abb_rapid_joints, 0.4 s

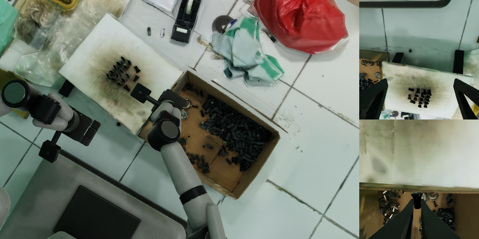R joints -40 20 -63 -88 -8 49 -47, 465 5 151, 11 23 -97, 99 -6 9, 10. L joints -4 72 -7 -141 -23 -51 -91, 302 171 275, -2 -5 -100, 0 100 -5, 89. Camera 370 -105 1462, 6 4 -100, 49 -87 0
T_ROB_R: MoveAbsJ [-40.3,19.7,-63.5,-87.7,-7.7,49.1,-46.6], vmax, fine, tool0;
T_ROB_R: g_MoveTo 9.8;
T_ROB_L: MoveAbsJ [-3.5,72.2,-7.2,-140.9,-22.9,-51.4,-91.4], vmax, fine, tool0;
T_ROB_L: g_MoveTo 88.9;

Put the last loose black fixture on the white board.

T_ROB_R: MoveAbsJ [-37.3,7.1,-59.7,-83.1,-6.6,62.8,-41.6], vmax, fine, tool0;
T_ROB_R: g_MoveTo 0.0;
